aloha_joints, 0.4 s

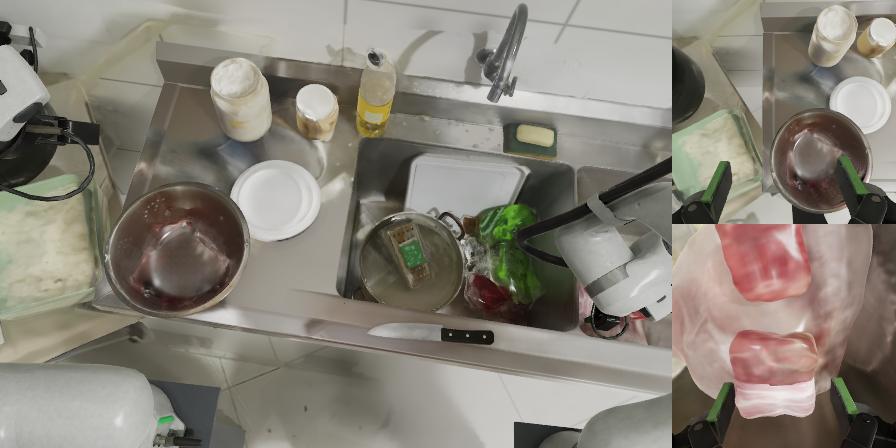R joints -14 36 9 -149 50 187 38, 348 -486 194, 0 -1 -100, -100 6 0, 84. L joints 5 -63 6 -161 2 127 11, 349 441 699, 50 0 -87, -1 -100 -1, 91. Camera -13 43 1343, 38 2 -92, 11 -99 2
[0.090, -1.108, 0.105, -2.807, 0.028, 2.216, 0.197, 1.00, -0.252, 0.628, 0.150, -2.599, 0.867, 3.266, 0.670, 0.92]

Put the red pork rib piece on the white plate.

[0.090, -1.108, 0.105, -2.807, 0.028, 2.216, 0.197, 1.00, -0.258, 0.660, 0.158, -2.570, 0.870, 3.271, 0.667, 0.88]
